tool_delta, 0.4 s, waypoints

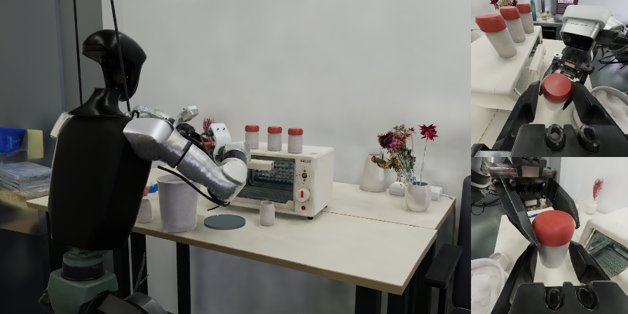R -87 249 1307, -57 22 79, 81 2 58, 41. L -87 212 1306, 83 42 -37, -40 -1 -92, 42. Camera 412, 0 18 98, 100 0 0

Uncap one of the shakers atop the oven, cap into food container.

R503498499460501509489 L503504499537501483488
